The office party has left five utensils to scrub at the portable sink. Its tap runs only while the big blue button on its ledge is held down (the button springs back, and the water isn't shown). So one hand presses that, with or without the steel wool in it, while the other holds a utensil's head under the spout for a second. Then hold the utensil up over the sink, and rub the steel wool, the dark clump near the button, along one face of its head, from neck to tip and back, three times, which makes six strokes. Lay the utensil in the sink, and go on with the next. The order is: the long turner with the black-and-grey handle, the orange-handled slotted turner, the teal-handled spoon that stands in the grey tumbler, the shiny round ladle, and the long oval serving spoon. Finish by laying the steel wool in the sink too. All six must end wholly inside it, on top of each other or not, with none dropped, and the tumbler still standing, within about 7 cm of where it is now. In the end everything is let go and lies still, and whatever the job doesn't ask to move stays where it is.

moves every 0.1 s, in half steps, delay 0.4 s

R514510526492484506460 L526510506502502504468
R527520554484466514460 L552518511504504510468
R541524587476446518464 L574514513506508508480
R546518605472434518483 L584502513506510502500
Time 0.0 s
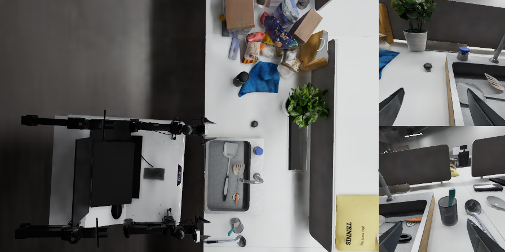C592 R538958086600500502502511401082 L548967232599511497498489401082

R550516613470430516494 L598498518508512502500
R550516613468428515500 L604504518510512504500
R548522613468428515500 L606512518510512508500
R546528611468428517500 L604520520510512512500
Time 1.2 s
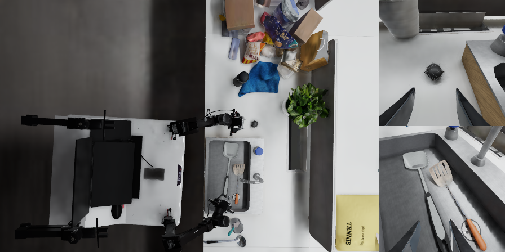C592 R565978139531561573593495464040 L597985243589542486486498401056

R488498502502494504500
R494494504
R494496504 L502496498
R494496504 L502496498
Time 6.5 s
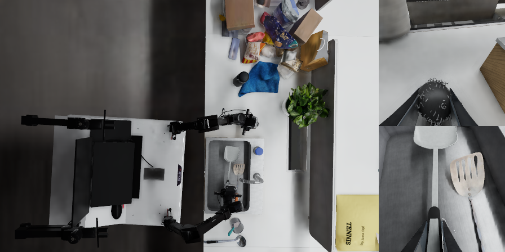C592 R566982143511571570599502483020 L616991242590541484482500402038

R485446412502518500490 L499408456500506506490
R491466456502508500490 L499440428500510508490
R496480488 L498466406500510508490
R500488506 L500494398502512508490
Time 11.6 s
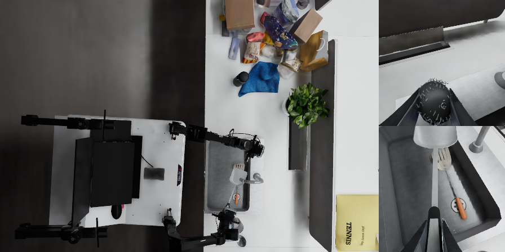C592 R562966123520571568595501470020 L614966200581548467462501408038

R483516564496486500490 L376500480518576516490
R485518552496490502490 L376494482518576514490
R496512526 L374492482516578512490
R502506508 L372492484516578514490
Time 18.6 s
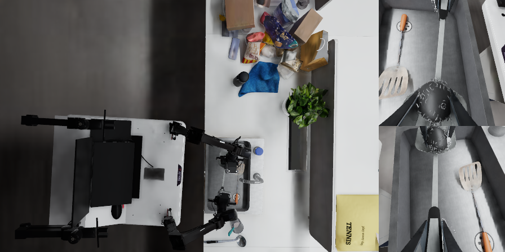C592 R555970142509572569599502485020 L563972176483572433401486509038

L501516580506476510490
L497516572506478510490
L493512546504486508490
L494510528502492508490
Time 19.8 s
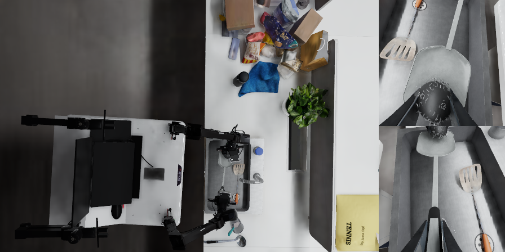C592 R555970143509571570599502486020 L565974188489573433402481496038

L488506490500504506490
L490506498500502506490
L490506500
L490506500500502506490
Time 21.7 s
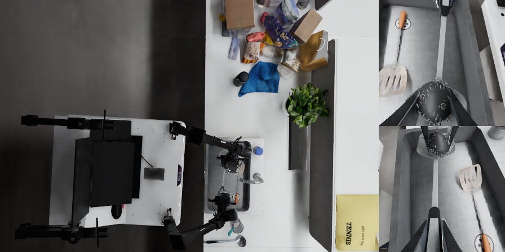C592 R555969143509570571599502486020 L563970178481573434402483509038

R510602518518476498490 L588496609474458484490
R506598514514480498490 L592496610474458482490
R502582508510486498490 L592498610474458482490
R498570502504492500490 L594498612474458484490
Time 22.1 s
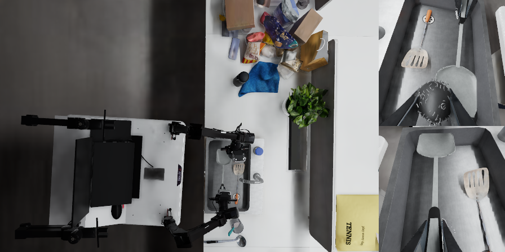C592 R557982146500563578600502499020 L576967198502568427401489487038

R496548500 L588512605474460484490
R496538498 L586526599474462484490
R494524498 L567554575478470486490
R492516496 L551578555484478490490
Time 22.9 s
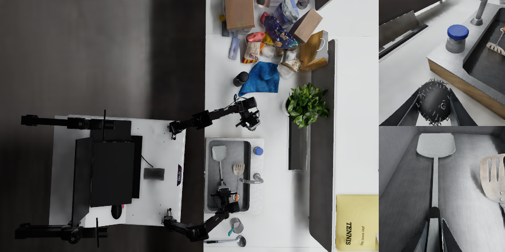C592 R559999149493557582600498509020 L608983238553546429420499440038

R490510496 L508544504494500494490
R492510496 L502528498496502496490
R494508496 L500508496
R494508496 L498500496
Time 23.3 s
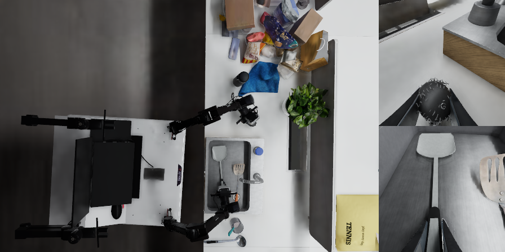C592 R559999149493557582600498509020 L611999242558543431424499435038

R494508496 L496496496
R494508498 L496496496
R494508496 L496496494
R494506498 L496496496
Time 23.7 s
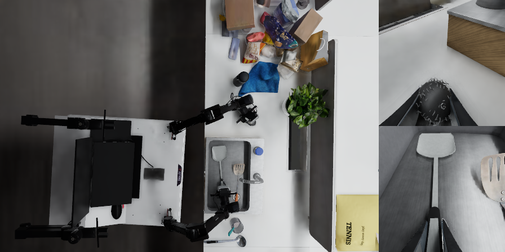C592 R558999148493557582600499509020 L612999243559542431424500435038

R494504498 L496496494
R494504498 L496496494
R496504498 L496496494
R496504498 L496498496
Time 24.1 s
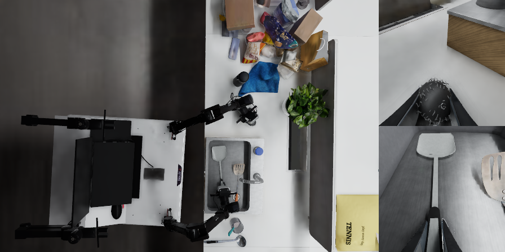C592 R558999148493557582600500509020 L612999243559542431424500435038

R496504498 L496496496
R496504498 L498498496
R496504498 L498498496
R496504498
R496504498
R496504498
R496504498 L498498496
R498504498
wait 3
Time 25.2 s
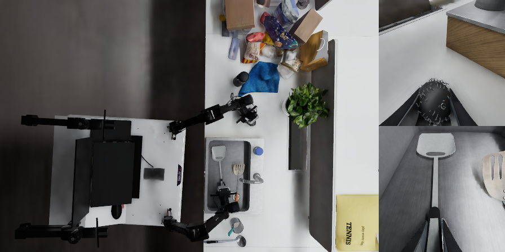C592 R558999148492557582600500509020 L611999242559541430423499436038

hold
R498502500500500500517 L500500500500500500533
R498502500500500500517 L500500500500500500533
R500502500500500500514 L500500500500500500528
R502504498 L500500500500500500509
R502504498
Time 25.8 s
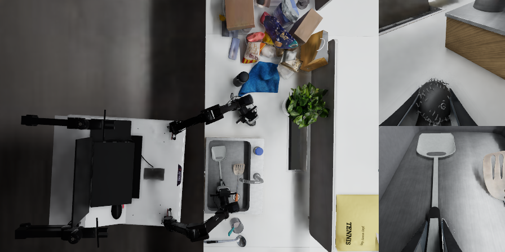C592 R558999148492557582600500509021 L611999242558540429423499436041

R502504498
R502504498
R508470484494502498500
R513438468490504498500
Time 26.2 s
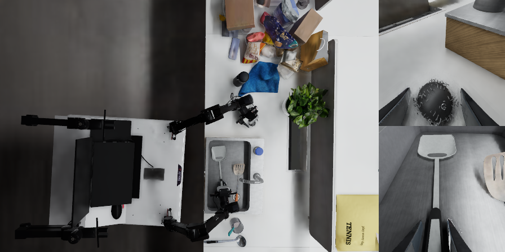C592 R557999148491556582600501510035 L611999242558540429423499436070

R539418439472508496500 L500500502500482500500
R561422417456512495500 L502498504500464500500
R578450397436518497500 L512488512502442498500
R584472389426522497500 L518486518504428498500
R576490399430520499500 L518484520502420498500
R563496411438518501500 L518484524502418496500
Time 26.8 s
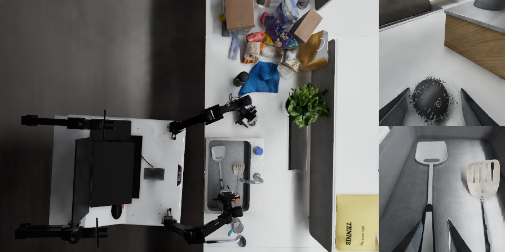C592 R568985138499569573600498504035 L609999241566540437432497427070

R533502445462512503500 L514484526502428496500
R506506470480506504500 L512484526502436496500
R496506488492504502500 L510486522502460496500
R500502490494502500500 L508486518502480494500
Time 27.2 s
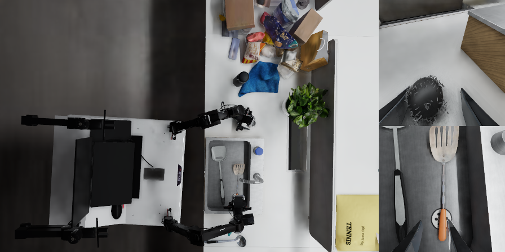C592 R582981123507589545600495496035 L610999241584543467464498407070

R502502492494502500500 L506486516502490496500
R502500492494502500500 L504488514502494496500
R502500492494502500500 L504490514502494496500
R500502492494502500500 L504488512502494496500
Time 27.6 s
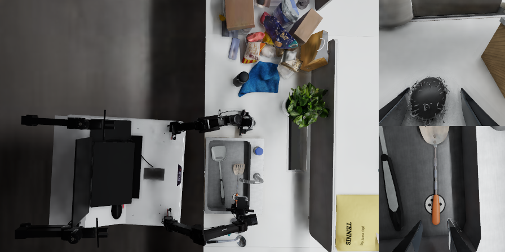C592 R583982121506592539600496494035 L611999243590543489488499401070

R500502492494502500500 L504488510502494496500
R500502492494502498500 L504490510502496498500
R500502492494502498500 L504490510504496496500
R502502492494502498500 L504490510504496496500
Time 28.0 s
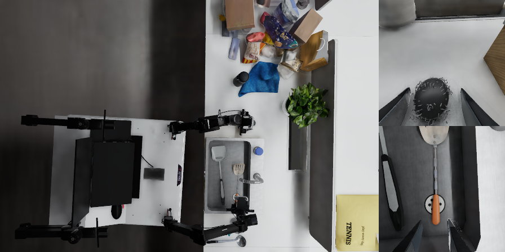C592 R583982121506592539600496494035 L611999243590543490489499401070

R504498492494502498500 L504488510504496496500
R502496492494502498500 L504490510502496498500
R502496492 L504490510502494498500
R502498492 L504490510502494498500
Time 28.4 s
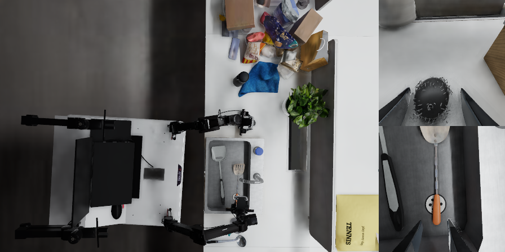C592 R583983121506592539600497494035 L611999243590543490489499401070

R502498492 L504488510502496496500
R502498492 L504488510504496496500
R502520492 L506488508504502496488
R500542494 L506488508502508496488
R502568498 L506490508502512496493
R506578498 L504494506504512498500
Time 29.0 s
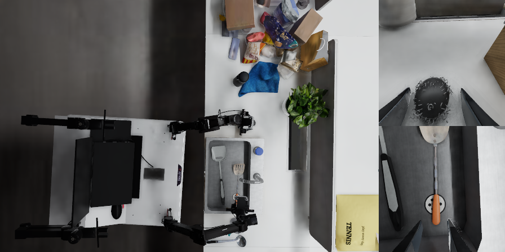C592 R583983120506592538600496494035 L611999243590543489489499401068

R508572500 L502496504504514498500
R506560502 L502498504504514500500
R506542502 L502498506502508500500
R506534504 L504500506
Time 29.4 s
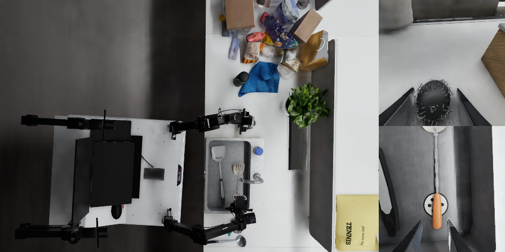C592 R582995120506593537600497493035 L611999243589541482481498402059

R504522502 L504500506
R500512500 L504498508
R500508498 L504496508
R500508498 L504498508
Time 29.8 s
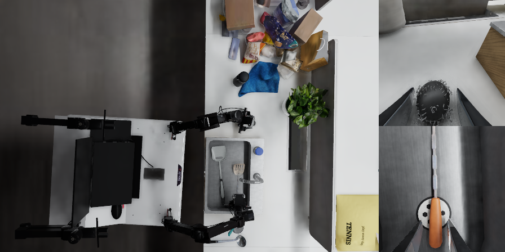C592 R583999121507593537600496493035 L611999243588542476475498403059

R500508498 L504498508
R498508498 L504496508
R500508498 L504496508
R500508498 L504496508
R500508498 L504496508
R500508498 L504496508
R500508498 L502498508
R498508498 L502498508
R498508498 L502498506
R500508498 L502498506
R500508498 L502498506
R500508498 L502498506
R500508498 L502498506
R500508498 L502498506
R500508498 L502498504
R498508498 L502498502
R500506498
R500506498
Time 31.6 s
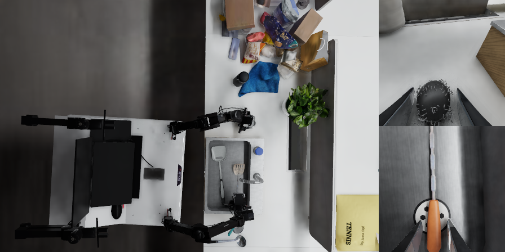C592 R583999121507592538600495493035 L611999243588542477475499403059

R500506498
R498506498498500500465 L502498500500500498460
R498506498498500500465 L502500500500500498460
R500506496498500500478 L502500500500500500460
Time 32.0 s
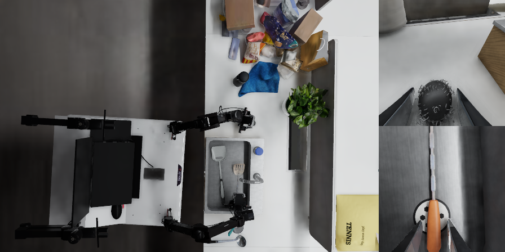C592 R583999121507592538600495493035 L611999244588542478476499403059

R502504494498500500484 L500504500500500502473
R500482492498500500484 L498504500500500502473
R500458490498500500484 L498504498500500502473
R496426484 L498476498
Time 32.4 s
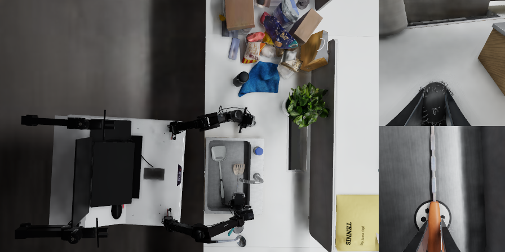C592 R583999121507592538600495493017 L612999244589541478476500403028

R494400486 L498448498
R476386482506504504490 L498410496
R456388477510510510490 L500394494
R440410475514512518490 L498390490
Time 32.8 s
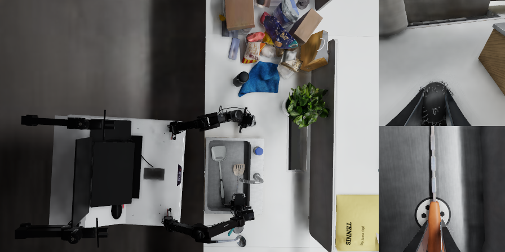C592 R583999119506593535600497493017 L612999244588542478476500403028

R436428477518514518490 L496394488
R456456489514510512490 L497406468500504506490
R478472504510504504490 L499414448500504508490
R494482510508500500490 L501448418500506510490
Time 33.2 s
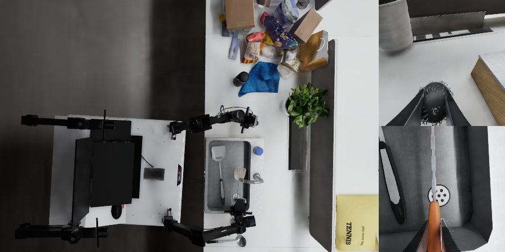C592 R578981115503593537599501488017 L613980244589540478476501403028

R496482510508500500490 L504476402500506510490
R496480508508500500490 L504504396500506510490
R496480510508500500490 L508510398500506508490
R496482508508500498490 L510516398500506508490
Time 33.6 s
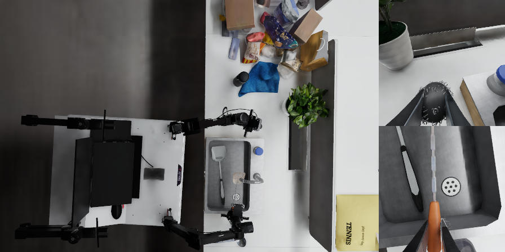C592 R573978112500592539598507484017 L614963235588541476473502404028

R496484508508500498490 L510518400500504508490
R496482508508500498490 L509516414500502506490
R498480508508500498490 L507512426500502506490
R498480508508500498490 L505508460
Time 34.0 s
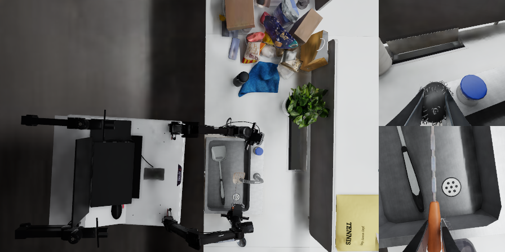C592 R573978112500592539598507484017 L615964212584546471467501406028

R498480508508500498490 L502504488
R498480508508500498490
R498480508508500498490
R498482506
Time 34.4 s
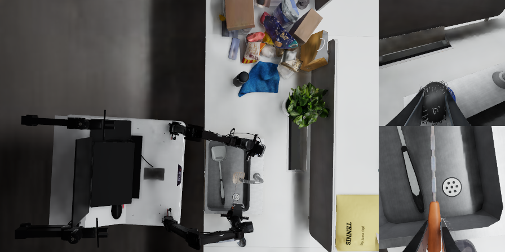C592 R573978112500592539598507484017 L616966199582548469464501407028

R498488504
R498496502
hold
hold
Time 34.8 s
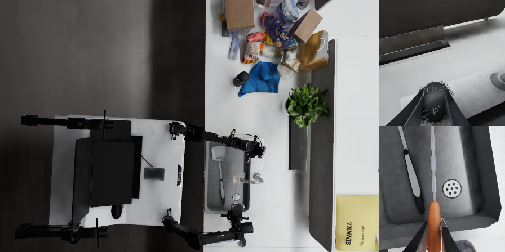C592 R573976113500591542598507484017 L616966200582549470465501406028

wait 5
L500518500
L502538498
L496554500
L492556502
L486564506
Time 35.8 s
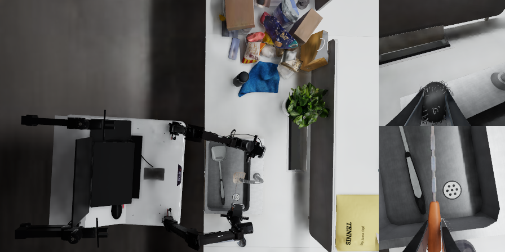C592 R573976113500590543598507484017 L617967200582549470465501406028

L480578506502502506490
L480570506502500510490
L480568508504500514490
L478570506506500520490
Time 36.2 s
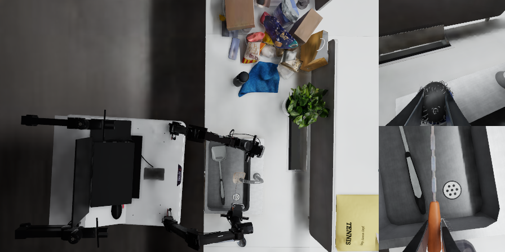C592 R573976113500590543598507484017 L617973199585543469465501406028

L476566506506500520475
L476566506506500522475
L476566506506500522475
L476566506506500522490
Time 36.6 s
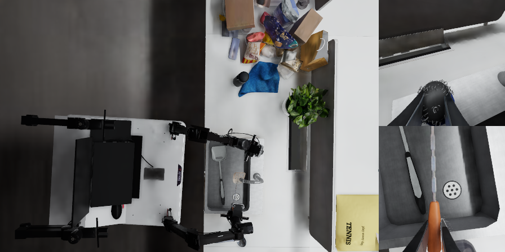C592 R573976113500590543598507484017 L617973199587538468465501406026

L476566506506500522490
L476566506506500522490
L476566506506500522490
L476566506506500522490
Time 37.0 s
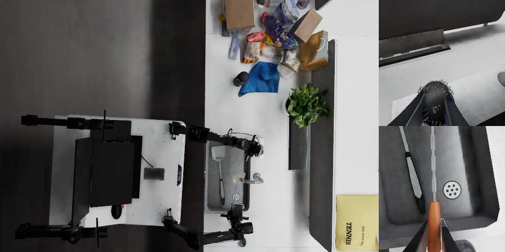C592 R573976113500590543598507484017 L617973199587538468465501406026

L476566508506500522490
L476566508506500524490
L476566508506500524490
L484534504506500524490
L490502502508498522490
R486500522 L478462502508504520490
R471502544 L468424501510508516490
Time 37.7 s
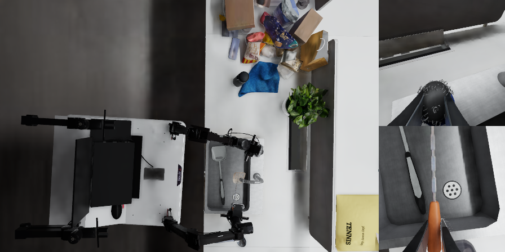C592 R573976113500590543598507484017 L617973199586539468464501407026

R459502571 L438444493518532518490
R455502581 L416460483524556516490
R453504585 L400488476530570518490
R453504583 L396498474532572519490
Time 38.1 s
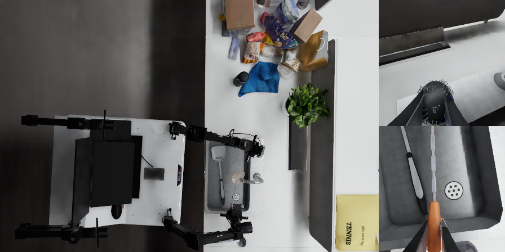C592 R568976119499590543599508485017 L614965200581549467461502408026

R461506571496504498490 L396494474532572519490
R469504560496506498490 L394492476530574518490
R487504532498506498490 L392494476530574518490
R502502510 L390498476528574518490
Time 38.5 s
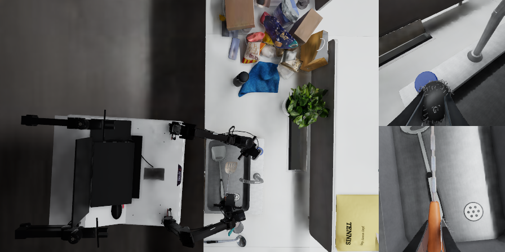C592 R559976133499590543599508486017 L601961197561562451433508426026

R510502498 L390502478530574520490
R508502496 L388498478528574522490
R506502498 L400498482524564520490
R506502498 L414500489522554518490
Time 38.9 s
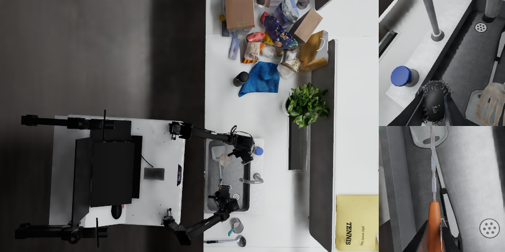C592 R554976141499590543598508485017 L582957194528579445406511468026

R506502498 L446502495514532512490
R508502498 L470502500506516506490
R506502498 L486502500500506504490
R504502500 L492502500
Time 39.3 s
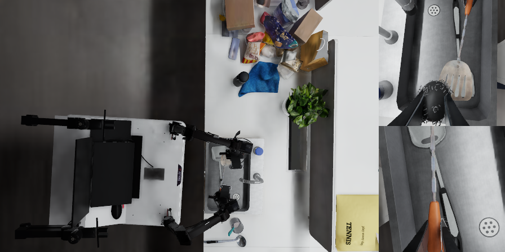C592 R554977141499590543598508485017 L568955190500587451400503505026

L490502500
L490500498
L490502498
L490502498
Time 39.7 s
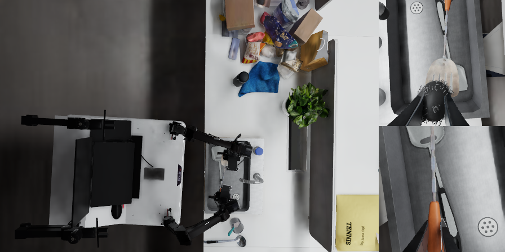C592 R555977141500590543598508484017 L566955190498588453400503509026

L490502498
L490502498
L490502498
L492500498
L494500498
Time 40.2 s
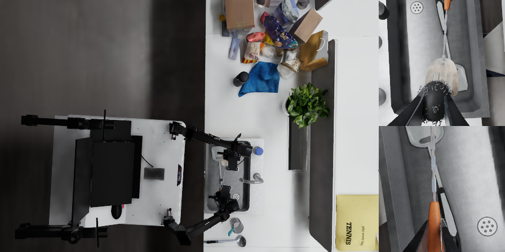C592 R555977141500591543598507484017 L566955190498588453400503509026

L496500496
L498498496
L498498498
hold
